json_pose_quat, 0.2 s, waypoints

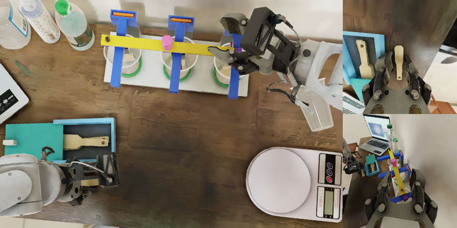R 501 -48 262, 26 92 -28, 96 -27 0, 51. L 211 183 12, 9 -33 -94, -96 -26 0, 32. Camera 227 -1 1007, 16 2 -99, 14 -99 0
{"right": {"position": [0.501, -0.048, 0.262], "rotation": [0.360, -0.638, -0.483, -0.479], "gripper": 0.051}, "left": {"position": [0.211, 0.183, 0.012], "rotation": [0.106, 0.783, -0.597, 0.141], "gripper": 0.032}}

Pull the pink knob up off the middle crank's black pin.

{"right": {"rotation": [0.361, -0.638, -0.483, -0.479], "gripper": 0.050}, "left": {"position": [0.211, 0.181, 0.013], "rotation": [0.108, 0.783, -0.596, 0.144], "gripper": 0.036}}
